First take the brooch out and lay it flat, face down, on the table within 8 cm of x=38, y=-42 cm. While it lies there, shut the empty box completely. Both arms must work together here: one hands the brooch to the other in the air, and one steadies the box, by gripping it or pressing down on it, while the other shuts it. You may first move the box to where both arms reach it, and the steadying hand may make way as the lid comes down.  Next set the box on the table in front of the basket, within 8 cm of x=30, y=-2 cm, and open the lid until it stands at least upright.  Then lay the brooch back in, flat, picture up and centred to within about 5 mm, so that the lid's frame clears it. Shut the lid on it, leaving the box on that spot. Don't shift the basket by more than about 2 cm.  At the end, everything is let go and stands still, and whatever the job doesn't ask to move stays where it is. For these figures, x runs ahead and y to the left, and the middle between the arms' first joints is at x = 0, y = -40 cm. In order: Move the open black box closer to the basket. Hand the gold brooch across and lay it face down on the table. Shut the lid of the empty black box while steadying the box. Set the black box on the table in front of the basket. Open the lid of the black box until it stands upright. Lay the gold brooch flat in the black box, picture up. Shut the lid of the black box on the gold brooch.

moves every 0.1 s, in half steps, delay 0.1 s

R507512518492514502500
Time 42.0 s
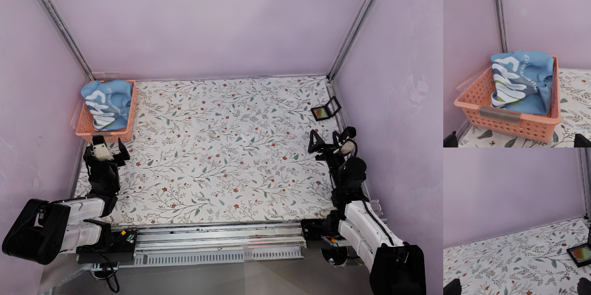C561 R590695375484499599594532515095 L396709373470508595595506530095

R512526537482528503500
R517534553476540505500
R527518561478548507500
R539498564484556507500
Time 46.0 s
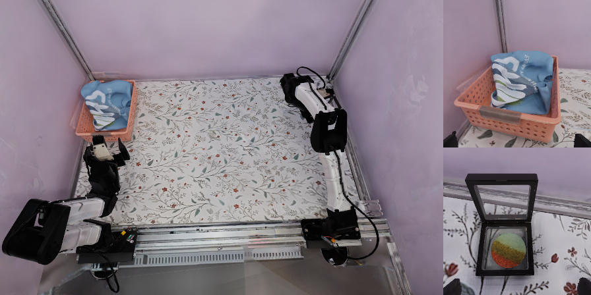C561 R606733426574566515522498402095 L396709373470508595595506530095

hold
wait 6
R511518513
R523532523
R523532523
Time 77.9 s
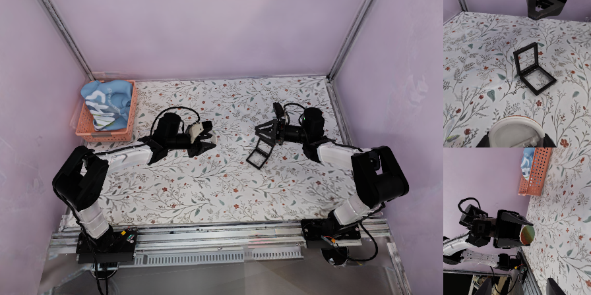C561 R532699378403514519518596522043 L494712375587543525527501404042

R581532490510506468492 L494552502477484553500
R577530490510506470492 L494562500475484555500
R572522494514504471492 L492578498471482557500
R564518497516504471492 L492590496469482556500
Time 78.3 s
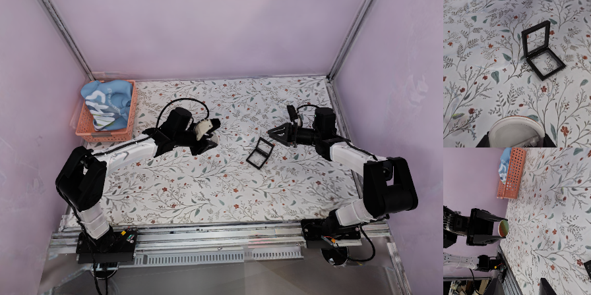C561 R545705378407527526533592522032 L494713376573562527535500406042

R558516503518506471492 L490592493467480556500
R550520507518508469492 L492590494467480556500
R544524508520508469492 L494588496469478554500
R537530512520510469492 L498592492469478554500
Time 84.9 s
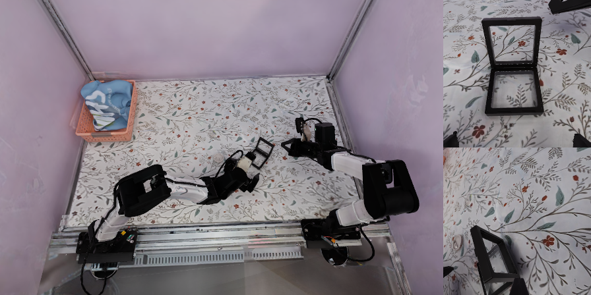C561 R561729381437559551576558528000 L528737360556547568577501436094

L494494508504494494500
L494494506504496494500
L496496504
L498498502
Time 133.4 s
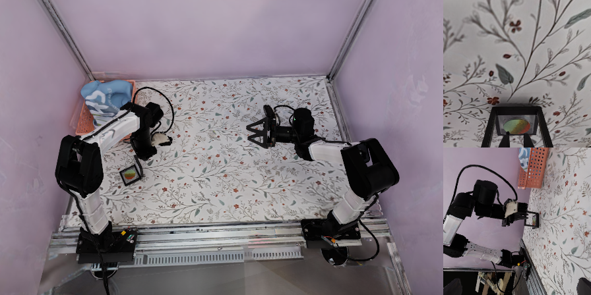C561 R524702378402513513515598516094 L427729365485598490550498413012

L494534500500498508495
L494532500500498508495
L494530500498498506500
L494524500498498506500
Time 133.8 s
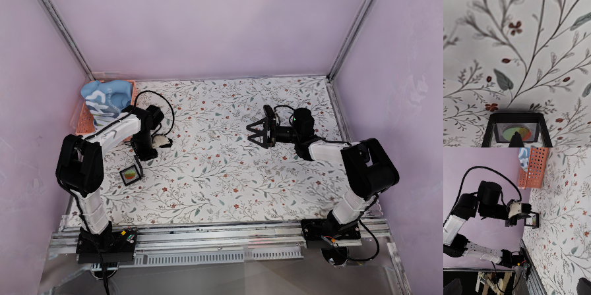C561 R524702378402513513515598516094 L426733365485598490550499413000

L494518498498498506500
L494516498498498508500
L494514496498498508500
L494514496498498508500
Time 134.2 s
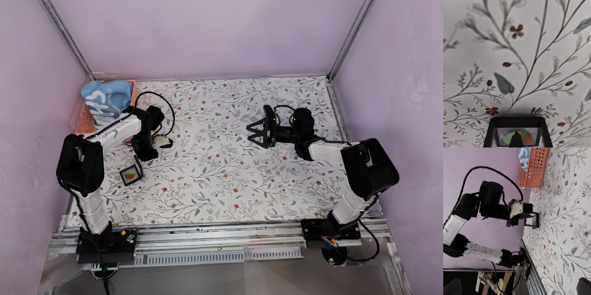C561 R524702378402513513515598516094 L427734366485598491550499413000

L492514496498496508500
L494512496498498506500
L496508498
hold
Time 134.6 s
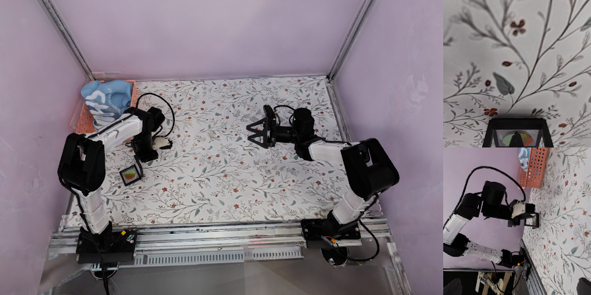C561 R524702378402513513515598516094 L426735365483598489550499414000

hold
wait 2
L493484490
L483468481
L473460475
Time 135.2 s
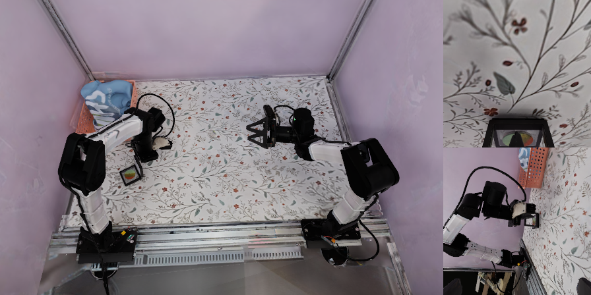C561 R524702378402513513515598516094 L425736365482598489551500414000

L467450474
L461450474
L453458472
L448474467
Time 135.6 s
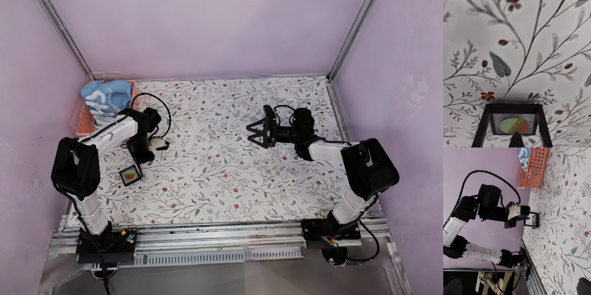C561 R524702378402513513515598516094 L422731362483598490551500414000

L446484467
L446494469
L447502475
L451512481504504498500
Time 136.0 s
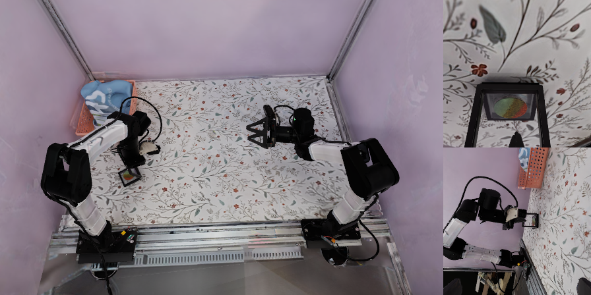C561 R524702378402513513515598516094 L415731356482597487552498415000

L455520488506506498500
L460524494506506496500
L468522500508506496500
L474516507508506496500
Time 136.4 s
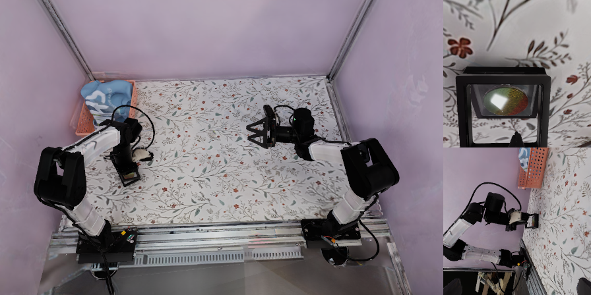C561 R524702378402513513515598516094 L408736352481597485553497415000

L480512509510506497500
L483506509510506497500
L486504507508504496500
L488500507508504498500
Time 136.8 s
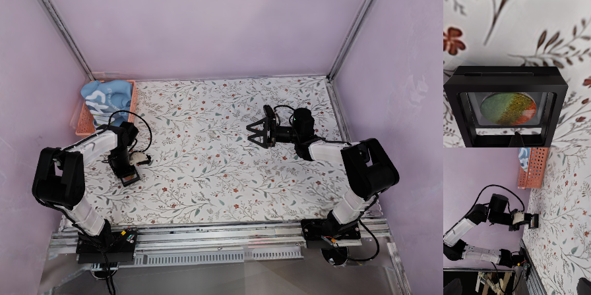C561 R524702378402513513515598516094 L405740351482597486552497415000

L490502507506504498500
L490504505506504498500
L492504506506504498500
L492500506504502498500
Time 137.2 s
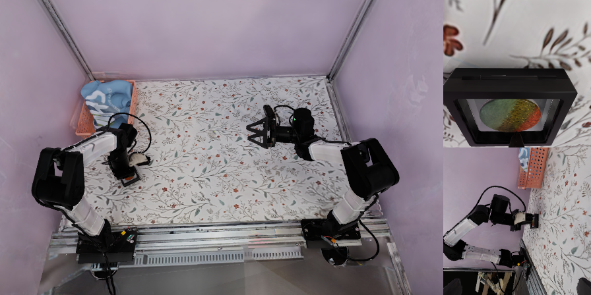C561 R524702378402513513515598516094 L404742351482597487551498414000

L492500504
L492500504
L492500504
L492500504
L492500504
L494500504
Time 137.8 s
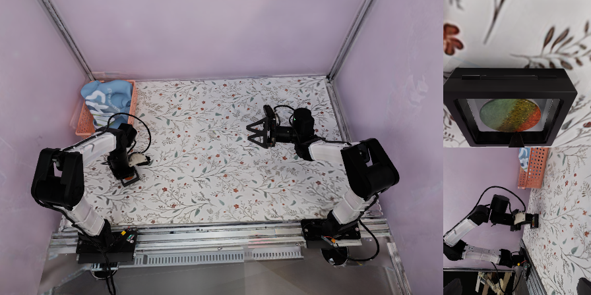C561 R524702378402513513515598516094 L404742351482598487551499414000

L496500502
L496500502
L496500502
hold
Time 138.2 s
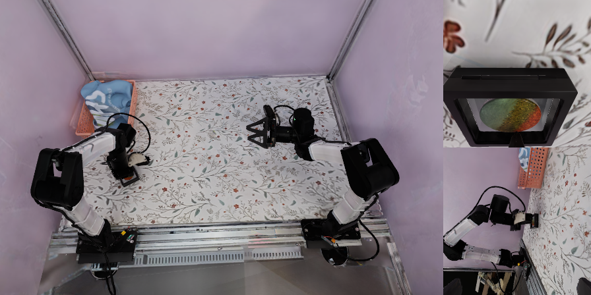C561 R524702378402513513515598516094 L403742351482598488551499414000

hold
hold
hold
hold
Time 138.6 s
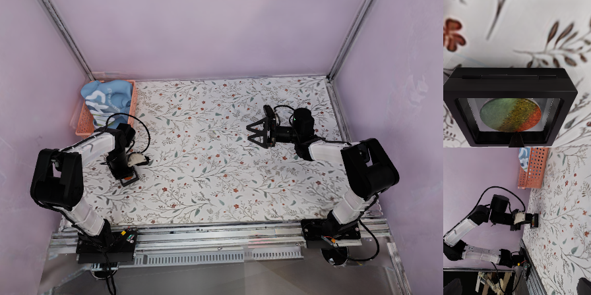C561 R524702378402513513515598516094 L403742351482598488551499414000

L498474494502500498507
L497450486502500496507
L497426480502500496508
L497410472500502496506
L503406478505502482540
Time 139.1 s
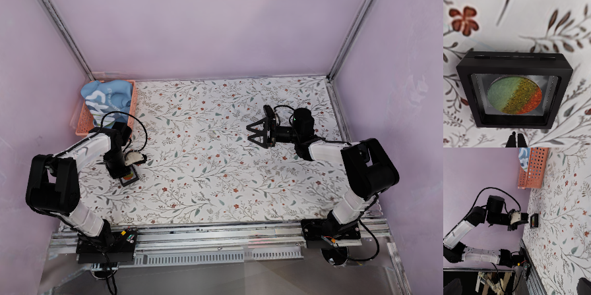C561 R524702378402513513515598516094 L402737350483598492551502414005

L508406492512502471540
L511416515518502459540
L520424531521506451540
L527448527514508461540
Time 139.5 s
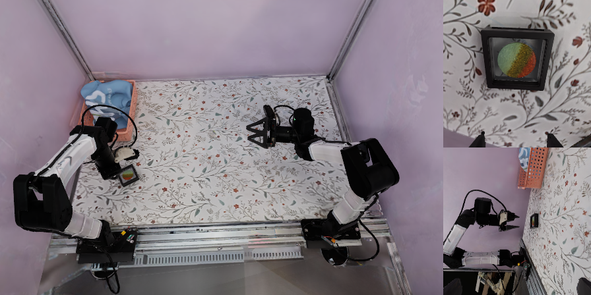C561 R524702378402513513515598516094 L400726350493600499553503415060

L529464518507510472526
L530474508505510482509
L526476507503506486500
L522476507503504490500
